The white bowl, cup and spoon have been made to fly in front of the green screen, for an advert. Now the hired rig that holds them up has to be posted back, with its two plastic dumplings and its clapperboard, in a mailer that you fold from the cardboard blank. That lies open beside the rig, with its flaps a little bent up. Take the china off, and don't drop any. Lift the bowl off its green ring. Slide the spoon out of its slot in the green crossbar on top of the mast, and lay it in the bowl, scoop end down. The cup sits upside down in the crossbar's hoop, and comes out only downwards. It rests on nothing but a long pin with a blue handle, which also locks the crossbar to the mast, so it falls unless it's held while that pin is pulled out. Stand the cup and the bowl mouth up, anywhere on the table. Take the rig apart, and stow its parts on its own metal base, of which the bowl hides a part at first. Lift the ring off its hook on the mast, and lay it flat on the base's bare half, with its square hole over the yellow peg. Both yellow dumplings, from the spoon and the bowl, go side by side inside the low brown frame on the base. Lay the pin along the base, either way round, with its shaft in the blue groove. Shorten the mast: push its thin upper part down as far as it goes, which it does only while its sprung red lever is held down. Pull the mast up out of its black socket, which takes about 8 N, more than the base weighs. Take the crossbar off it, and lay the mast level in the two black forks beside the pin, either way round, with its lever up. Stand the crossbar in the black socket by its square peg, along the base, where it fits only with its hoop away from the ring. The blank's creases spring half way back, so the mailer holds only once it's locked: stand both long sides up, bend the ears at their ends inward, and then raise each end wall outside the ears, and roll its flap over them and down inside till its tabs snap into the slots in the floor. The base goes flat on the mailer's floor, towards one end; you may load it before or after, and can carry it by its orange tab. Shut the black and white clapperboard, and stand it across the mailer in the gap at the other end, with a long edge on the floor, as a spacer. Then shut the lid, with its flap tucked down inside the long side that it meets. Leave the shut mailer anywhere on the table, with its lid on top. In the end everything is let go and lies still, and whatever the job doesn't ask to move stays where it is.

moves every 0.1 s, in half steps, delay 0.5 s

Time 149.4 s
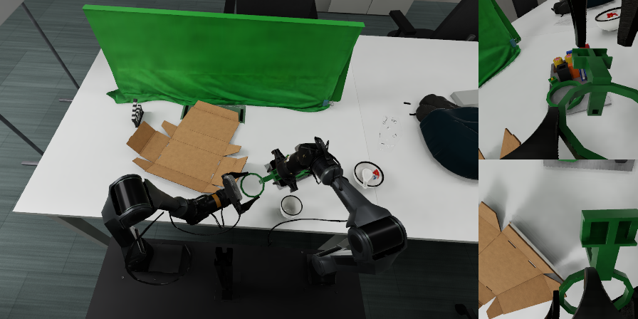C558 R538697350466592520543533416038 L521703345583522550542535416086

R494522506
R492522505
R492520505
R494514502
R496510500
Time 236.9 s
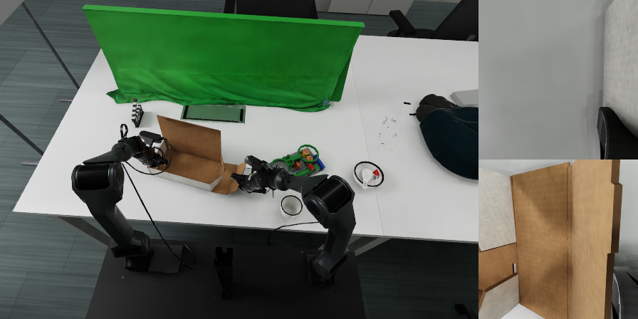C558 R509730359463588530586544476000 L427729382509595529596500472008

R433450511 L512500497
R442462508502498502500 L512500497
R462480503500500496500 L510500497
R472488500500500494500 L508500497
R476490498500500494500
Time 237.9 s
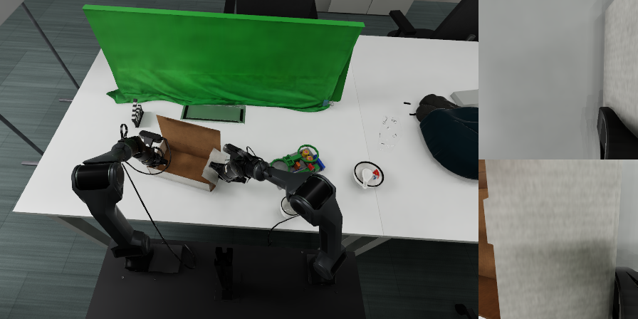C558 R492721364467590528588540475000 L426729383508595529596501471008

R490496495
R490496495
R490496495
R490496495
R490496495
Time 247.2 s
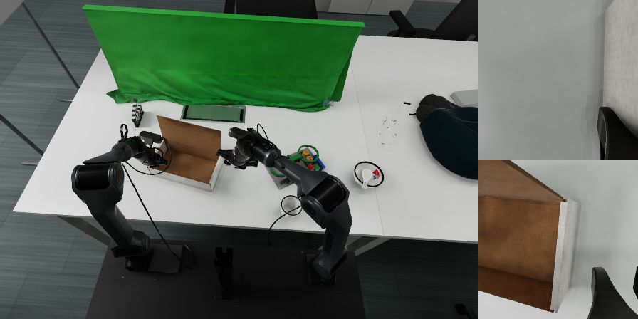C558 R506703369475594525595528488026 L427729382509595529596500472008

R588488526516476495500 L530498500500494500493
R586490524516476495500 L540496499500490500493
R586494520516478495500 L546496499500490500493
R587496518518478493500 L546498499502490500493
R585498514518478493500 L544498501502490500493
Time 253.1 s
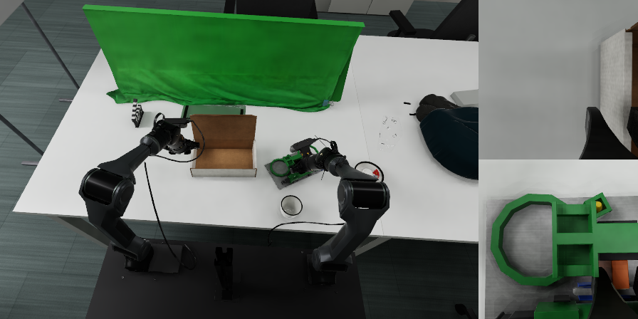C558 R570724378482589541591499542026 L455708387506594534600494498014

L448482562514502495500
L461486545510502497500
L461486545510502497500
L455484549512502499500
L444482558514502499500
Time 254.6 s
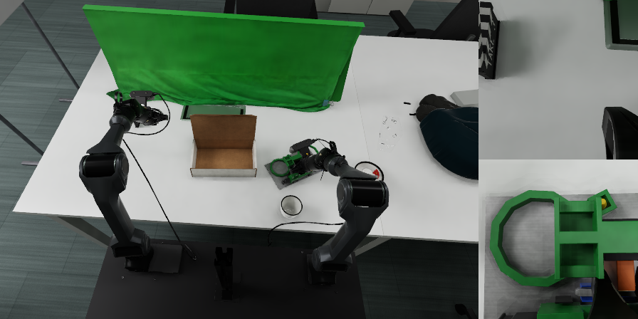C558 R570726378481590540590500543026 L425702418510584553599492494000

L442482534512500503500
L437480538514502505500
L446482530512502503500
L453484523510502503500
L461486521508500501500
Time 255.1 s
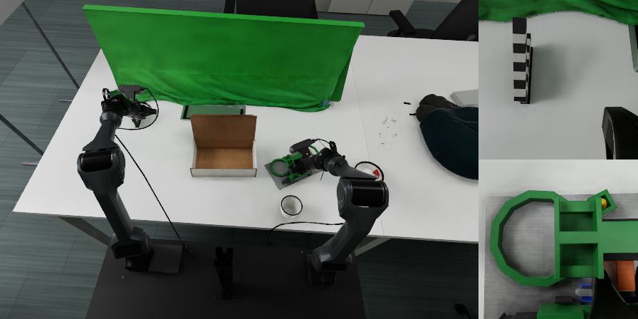C558 R570726378481590540590500543026 L414701425508581558600494494000

L465486518508500501500
L469488514508500501500
L475488512506502502500
L479488510506502500500
L483488509
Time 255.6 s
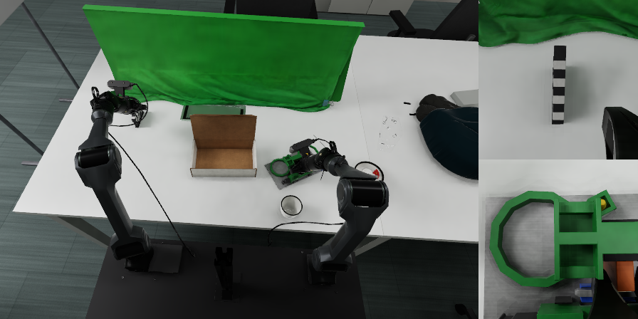C558 R570726378481590540590499543026 L403699432506577563600498493000

L484488507504500500500
L486490505
L486490505504500500500
L490492503
L494492500
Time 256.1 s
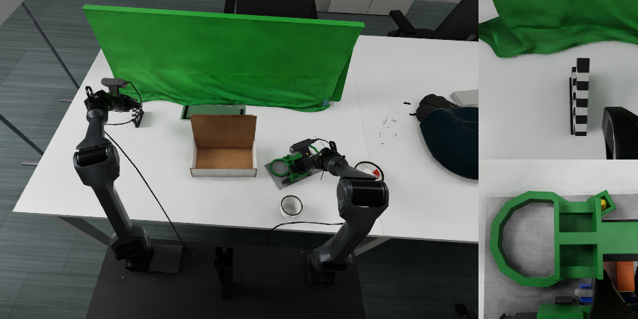C558 R570726378481590540590499543026 L397699434505575566600500493000

L498492500
L500490500
L500490500
L500490500
L500490500
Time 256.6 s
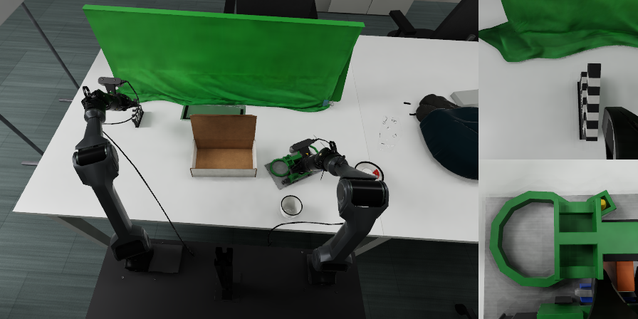C558 R570726378481590540590499543026 L395699435504574567600501494000

L500492500
L500494500
L500494498
L502496498
L502496498
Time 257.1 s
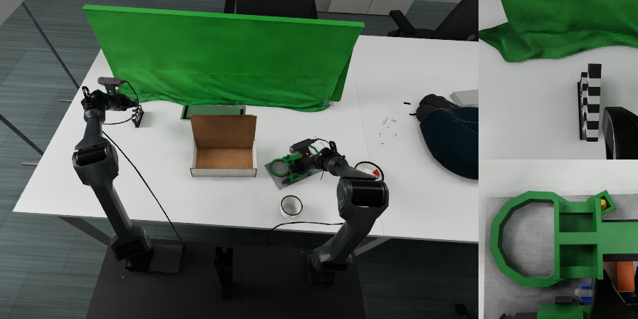C558 R570726378481590540590499543026 L395698436504574567600500493000

hold
hold
hold
hold
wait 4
R500500500500502500474 L504510524
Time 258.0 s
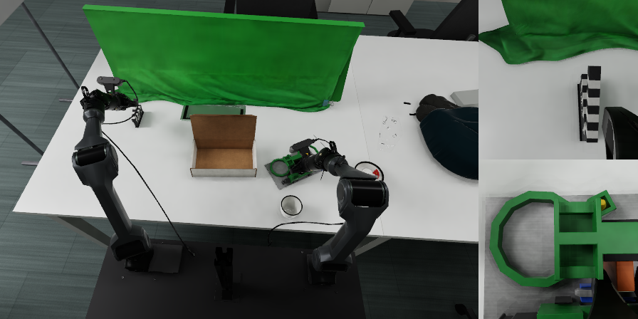C558 R570726378481590540590499543026 L395697436505573568600500493000

R500500500500500500474 L507518546
R500472500500502500488 L506528564500502500500
R500442500500502500489 L511540567
R500416500502502500489 L508550552
R500392504506502500489 L504552536
R501376518512504499490 L502556524
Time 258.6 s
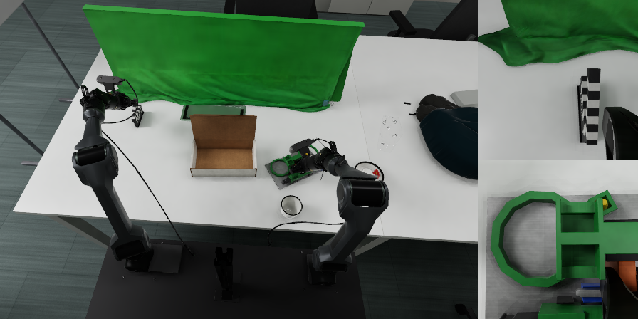C558 R570726378481590540590499543012 L394696438504572569600500493000

R502368526518504499490 L499556520
R488378527518506499490 L499554520
R474392524516508501490 L500552522
R446418524516512501490 L499546520
R428436525516516501490 L501552516
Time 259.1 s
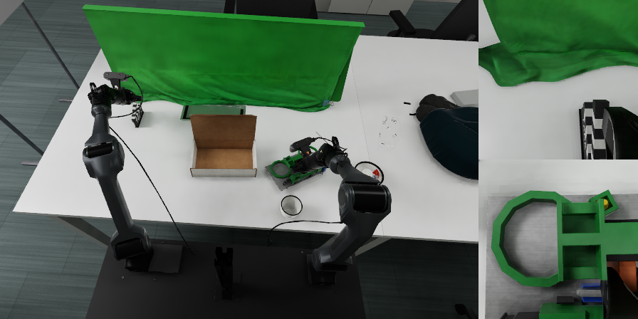C558 R570718374481593532590503544012 L396704448506573568600499492000

R432448527516514503490 L503556510496502500500
R430450531518516503490 L506564502492502499500
R424454535518516503490 L508572493488502499500
R428458535518518503490 L507574491486502499500
R420460536518516505490 L509582487484504497500
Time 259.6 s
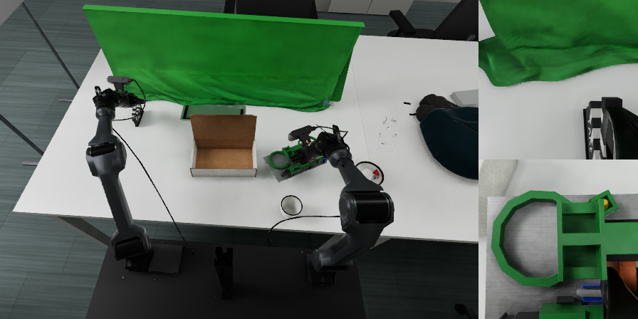C558 R563706375484593533591501540012 L395709451505572569600500493000

R416458534519516507490 L509592483480504497500
R424456535521516507490 L509590481480504497500
R420456534519516507490 L509580481482504497500
R414458532517516507490 L509572483484504497500
R426458529517512507490 L509566483484502497500
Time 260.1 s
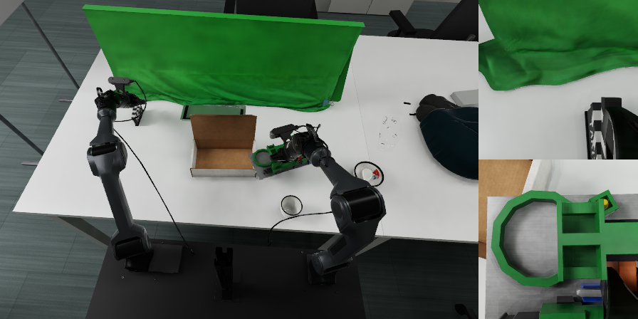C558 R548706376489593534595499532012 L395712452505572570600500493000

R422458527517512507490 L509566483484502497500
R416458528517514507490 L509566483484502497500
R432458529517512507490 L509566483484502497500
R426458527517512509490 L507558485486502497500
R418458526515512509490 L507540487490502499500
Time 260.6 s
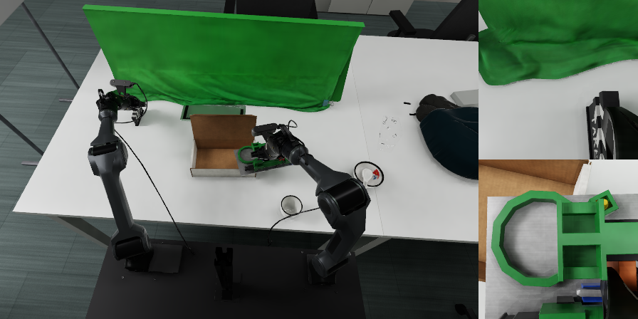C558 R532706378494593536598498522012 L395715451505573568600500492000

R434456525515512509490 L507538487490502499500
R429456523515510509490 L507540487490502499500
R431456521515510507490 L507538487490502499500
R435456523515510507490 L507540487490502499500
R453456519513506507490 L507538487490502499500
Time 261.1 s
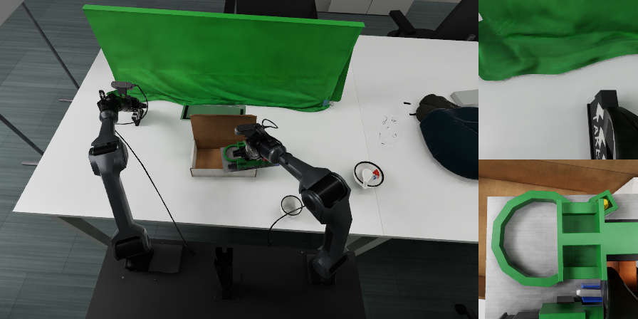C558 R518707380498593538599497514012 L396717451506574567600500492000

R461456519513506507490 L507538487490502499500
R463456517513506507490 L507538487490502499500
R465456518513506509490 L507538487490502499500
R465456516513504509490 L507540487490502499500
R467456514513502509490 L507538487490502499500
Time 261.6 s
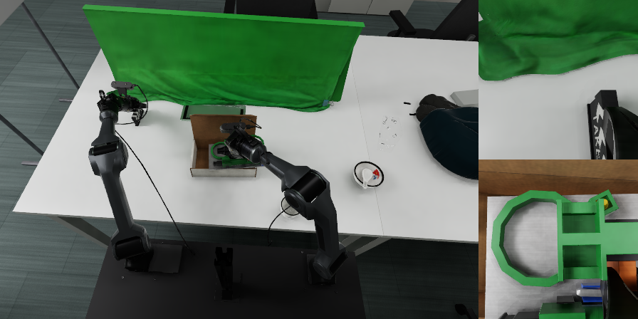C558 R506708381501592539600496507012 L396717451506574567600500492000

R469456514513502509490 L507538487490502499500
R471456514513502509490 L507538487490502499500
R471456514513504509490 L507538487490502499500
R475456514513502507490 L507538487490502499500
R481456513513502507490 L507540487490502499500
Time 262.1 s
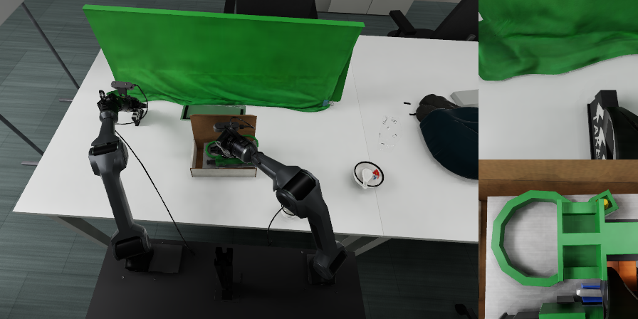C558 R501708382502592539600496503012 L396717451506574567600500492000

R489452515513500507490 L507538487490502499500
R491448517513500509490 L507538487490502499500
R493446517515500509490 L507540487490502499500
R493446517515500509490 L507540487490502499500
R493450515513500507490 L507538487490502499500
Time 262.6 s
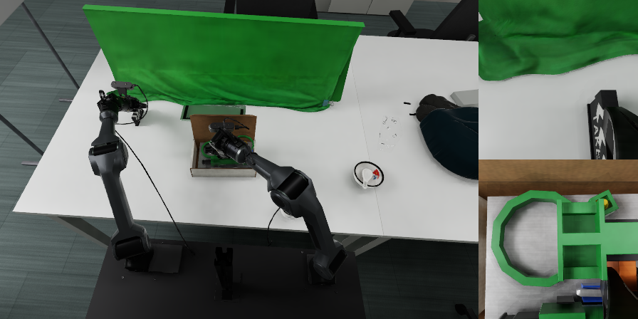C558 R497710382503592538600496502012 L396717451506574567600500492000

R493456511511498507490 L507538487490502499500
R494470506506498506490 L507538487490502499500
R498488502 L507538487490502499500
L507538487490502499500
R498504502 L507540487490502499500
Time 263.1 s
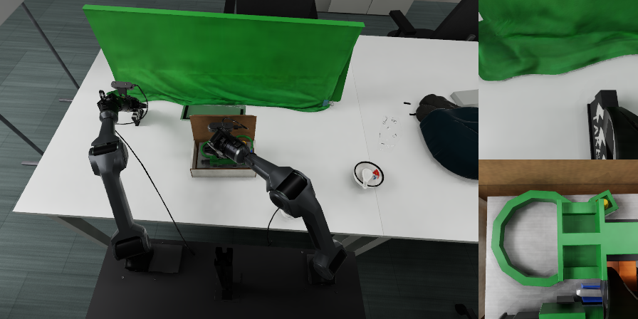C558 R497707383502591541600497501012 L396717451505574567600500492000

R498504502 L507538487490502499500
R498506502 L505530490494502498500
R498508502 L504520494496500500500
R498512502 L502512496500500500500
R498516502 L500504500502500500500
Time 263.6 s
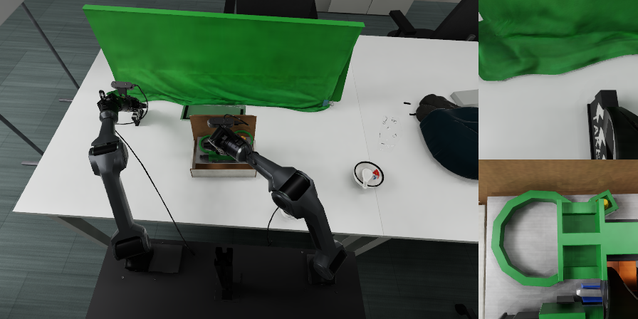C558 R496703384500590544600499501012 L396717451505574567600500492000

R500530502 L500492498
R502542500 L500480498502500500500
R504556500 L499470488498500500500
R504564498 L498460478
R504572500 L495454460492500503500
R504576500 L492446448490500503500
R506574500 L488440447490498505540
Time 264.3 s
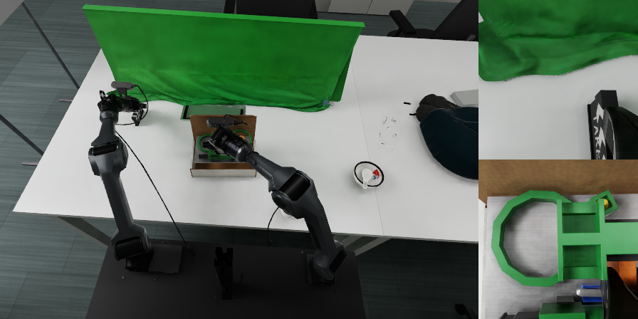C558 R495704384498589545600501503012 L396717451505573568600500492000

R508568497 L483436451494496504540
R508558497 L482432465500496504533
R516544497 L483434485506496506513
R524532498 L484440501510496505500
R528524498 L487446509512496505500
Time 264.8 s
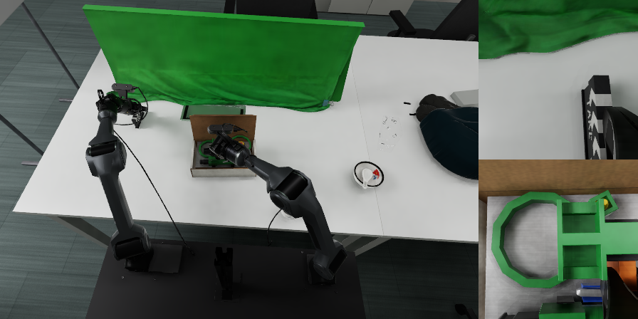C558 R495715384498590544600500503012 L398717442508581558599498490011

R526516500 L489448511514496503500
R520506501 L489446513514498503500
R512506501 L487444513514498505500
R508510501 L489450515514498503500
R510512499 L491464513510498503500
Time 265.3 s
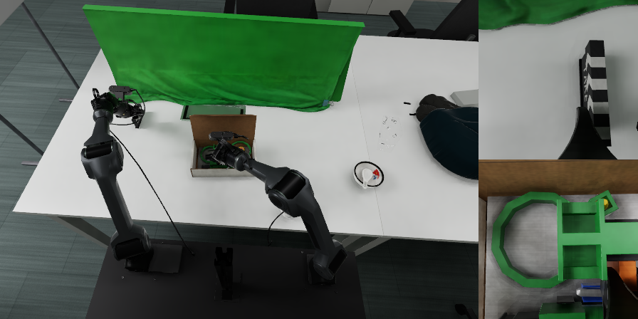C558 R497723384499590544600500503012 L397715436507584553600498490044

R510518499 L495478510508498501500
R512524497 L498490506
R512522497
R512520497
R512518497
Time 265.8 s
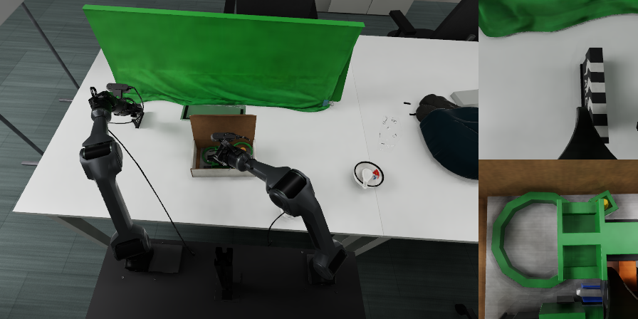C558 R498724384498590544600500503012 L396710437505582557600500491044

R512518497
R512518497
R512518497
R512516497
R510514497
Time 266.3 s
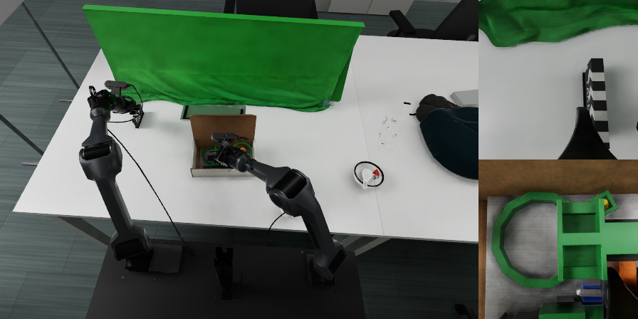C558 R498724384498589545600501503012 L395708438505581558600500492044

R510514497
R508512497
R508512497
R508512497
R506510498
R506510498
R506510498
R506508498
R506508498
R506508498
R506508498
R504508498
R504506498
R504506498
R502506498
R502504498
R502504498
R500502498500502500514 L502520506
R498500500500500500511 L505538514
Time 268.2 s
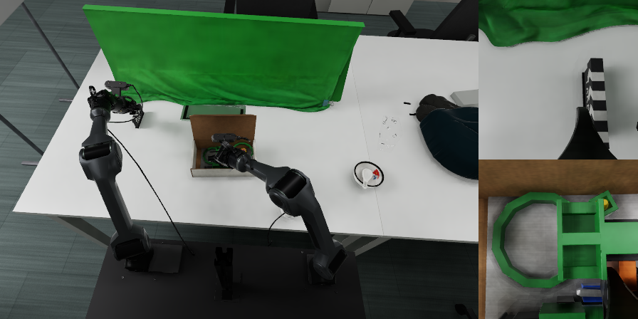C558 R498725384499589545600500503012 L395709437505581558600500492044

R496498500500500500508 L505550520
R486492499502492498500 L508562524
R487466485502492498500 L508564526
R488440471502492498500 L510556531
R487414463502492498500 L510534525
R487396457502490498500 L509516515
R486418465502490498500 L507508510
R482414475502488498500 L505506508
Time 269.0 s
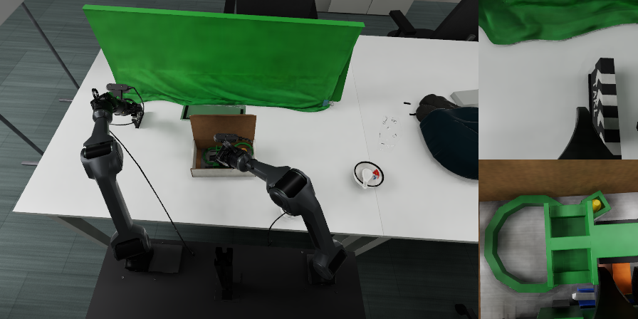C558 R500726385500590544600501499022 L395716440504581558600500493044

R479404483502488500500 L505506508
R477404486504488500500 L504508506
R481408487504488500500 L504508504498504500492
R483418489504486500500 L504506502498502500492
R505428508512482497500 L504504500498502500485
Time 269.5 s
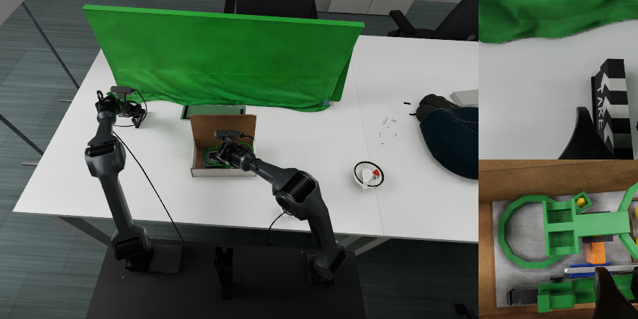C558 R501714380502590543600500497023 L395719442504581559600500493044

R524432524520476495500 L504502498498502500485
R532440534524476494500 L502502498498502500485
R541444543527472490500 L500502496498502500485
R545446545529470488500 L500502498500500500488
R545446545531470488500 L500502498500500500491
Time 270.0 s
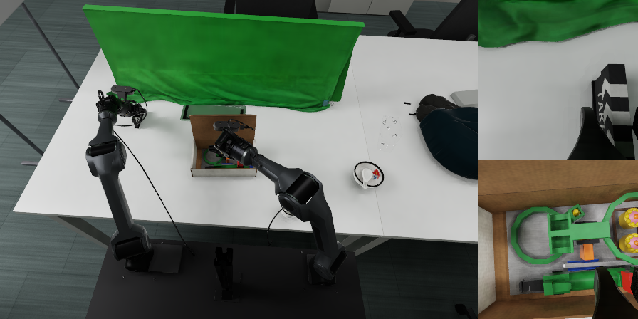C558 R501702380501590544600500498023 L396720444505581559600500492031

R549444545533468486500 L499478482500500500495
R551442543535464484500 L496456466500500500495
R541446535531466484500 L498450464500500500495
R540446531531466482500 L497430460
R542446531533464478500 L499418456
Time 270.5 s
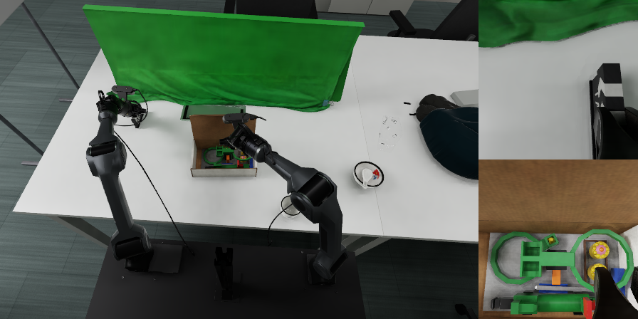C558 R513695389500583556600494508023 L396720443505581558600500492014

R530452522527468480500 L498430464
R527454518527466480500 L513436463500498500490
R529454516529464478500 L531440456
R521458513527468480500 L531452460498496500490
R517458511525470480518 L545458461496496500490
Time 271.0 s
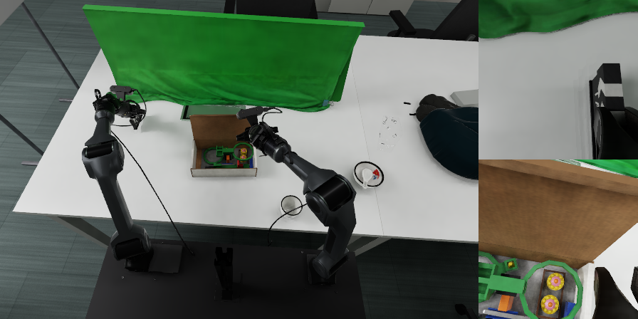C558 R527690397497572569596483521023 L397713436506582556600500490014

R511460507525468478518 L557466460496496500490
R514460505525466478509 L569470453494498500490
R504464504521474483500 L550474466
R502466500519474483500 L548476467496496500490
R502466498521472481500 L553476458496496502490
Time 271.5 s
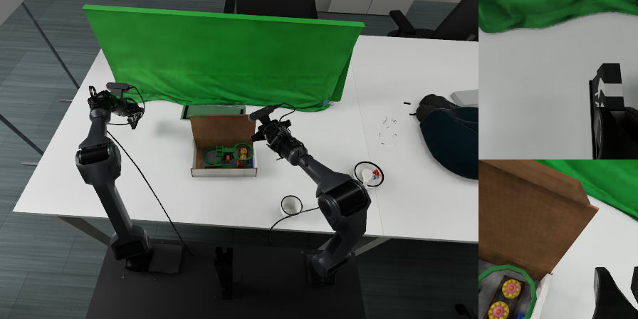C558 R536688400493564577590470533031 L402703429505583555600499491014

R506468498523468478500 L561476448494494502490
R500466498519474483500 L547478461
R496470496519472483500 L547482461498496502490
R498470494519470481500 L551484452498496504490
R499474492521468479500 L556484444496494504490
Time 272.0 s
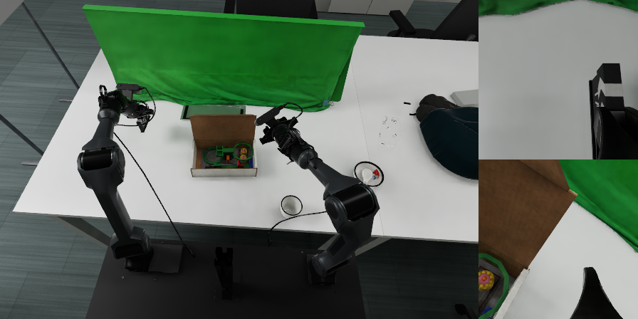C558 R542687401489558581581458541040 L414700421505586551600498492014

R496472494519474483500 L543482461
R491474491519472483500 L543484459500496504490
R491476487521470481500 L547488451500496506490
R495478484521468479500 L554490442498494506490
R491476489519474481500 L541488459500494504490
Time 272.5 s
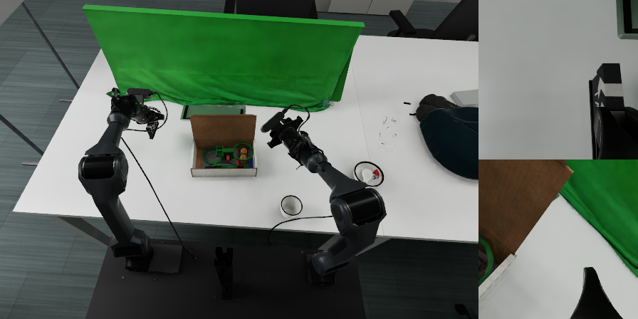C558 R546687400482553583570448548040 L426699411503589546600500493014

R489476489519474485500 L541488459502494506490
R487480485519470483500 L547492453505494508490
R489482481521466481500 L558494444505494508490
R487480485519472483500 L541492461504496506490
R485482481519470483500 L544490467508494505490
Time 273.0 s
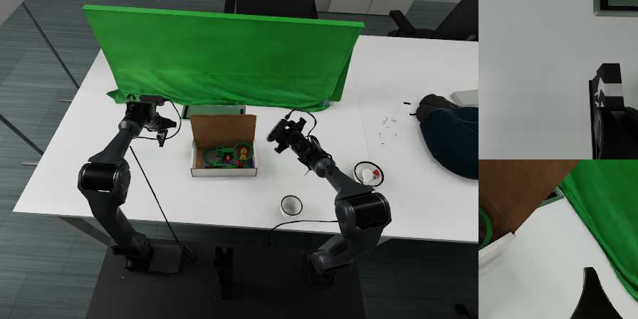C558 R549688397475549583558439554040 L438698402500590544600503495014

R484486475519466483500 L552492466511494507490
R484488473521464483500 L560494464513494507490
R482490467521462483500 L568494471514496505490
R482490465521462483500 L571492479518496505490
R481490463521460485500 L573490485520496503490
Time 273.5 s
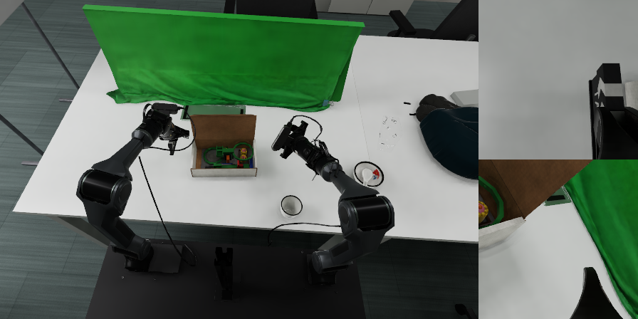C558 R550689394466547582545432557040 L448698393495589545600507497014

R479494453523454484500 L565504489518496503490
R478498443525450486500 L556522494514498501490
R476498438527448488500 L530524498508498501490
R474496442526452492500 L512514503
R474494450524458494500 L504504504
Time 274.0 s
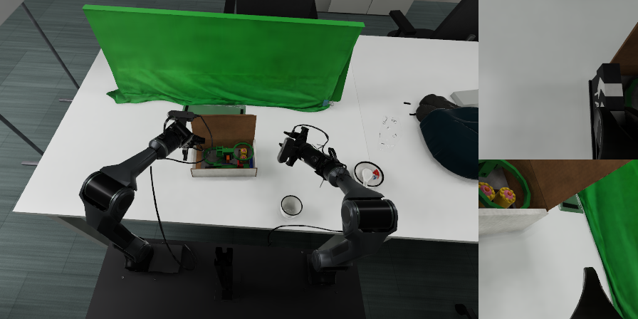C558 R550693387453545576528425560040 L463697387491584553599511500014

R480494469518472495500 L500500504
R482494475514476495500 L500500504
R484494477514478497500 L500502504
R484496477514478499500 L500502504
R484496477514480499500
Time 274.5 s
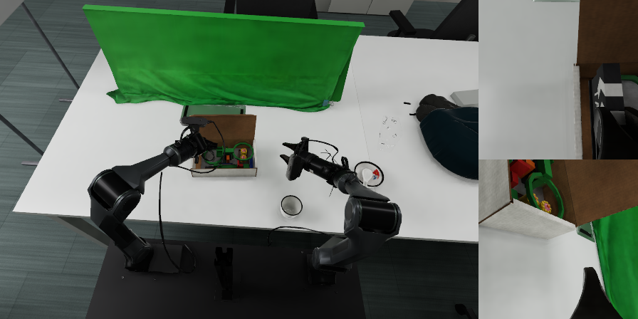C558 R549694375435538565509418557040 L470700386489582557599512502014

R485494481514482497500
R485494481512482497500
R487494483512482497500
R487496485512484497500
R487496491512486497500
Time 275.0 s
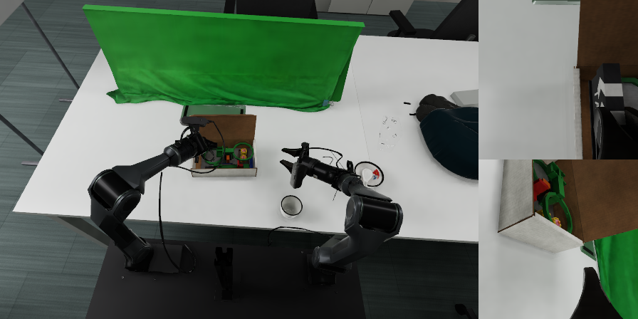C558 R548695370428535560504416554040 L470700387489581558599512502014

R488494495510490497500
R488494499510492497500
R490494499508492497500
R490494501508494497500
R490492501508494497500
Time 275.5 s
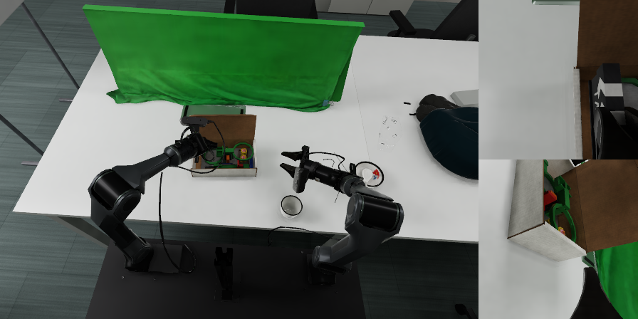C558 R547695367424533556501415552040 L470700387489581558599512502014

R490494501508494497500
R492494503506496498500
R494494502
R498494504
R500496504
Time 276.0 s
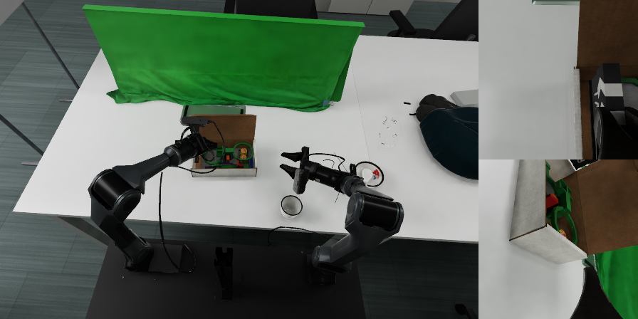C558 R547695366423532555501414551040 L470700387489581558599512502014

R500496504
hold
hold
hold
hold
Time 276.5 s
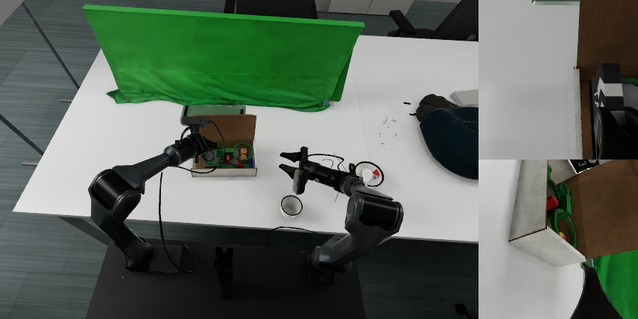C558 R546695366422532554499413549040 L470700387489581558599512502014

L498504500
L496506500
L496510502
L496512502
L494522502
L492532503
L490538503
L488538503
L490536503
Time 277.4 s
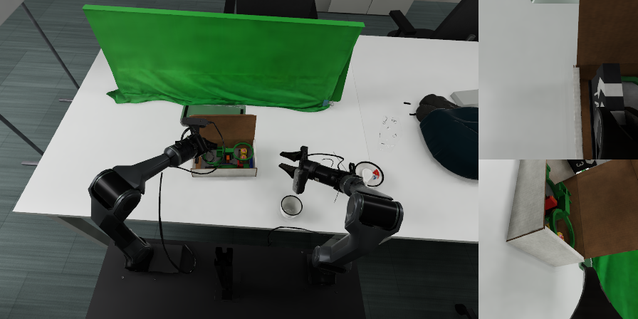C558 R546694367422532554499413549040 L470701387490581558599512501014

L492536503
L496536502
L498536502
L498524502
L498520502
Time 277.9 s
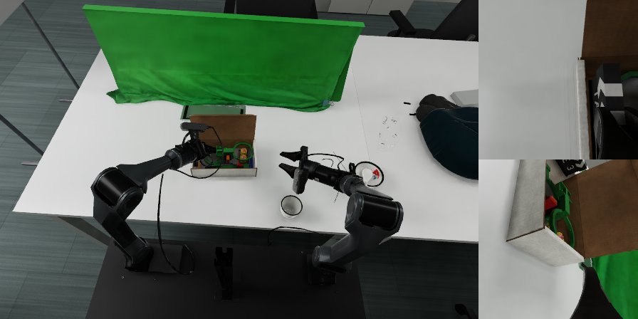C558 R546694367422532554499413549040 L469709387490581558599512501014

L498518502
L498520502
L498514502
L498514500
L498514500
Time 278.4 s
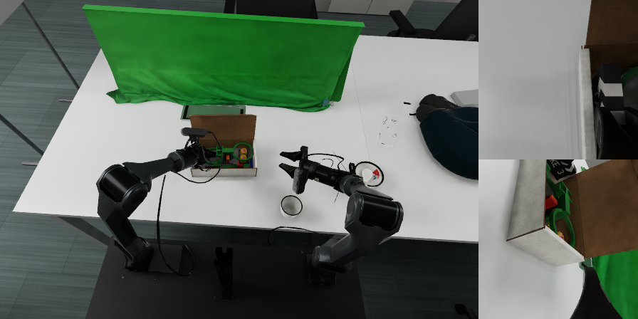C558 R546694367422532554499413549040 L469715387490581558599512501014

L498518500
L496518500
L494512498
L494508496
L494508496
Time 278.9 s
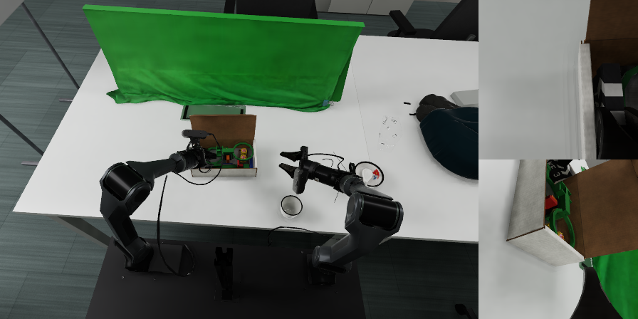C558 R546694367422532554499413549040 L469718387490581558599511501014

L492508497
L492508497
L494508496
L494508496
L496508496
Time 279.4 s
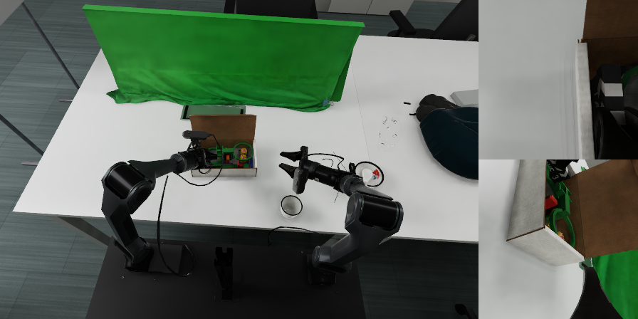C558 R546694367422532554499413549040 L469719387491580559599511501014

L498504498498500502514
L500502498498500502508
L502500500500500500505
L496496500
L496494500
L496494500
L498476500
L500458500
L502442502
L506428502
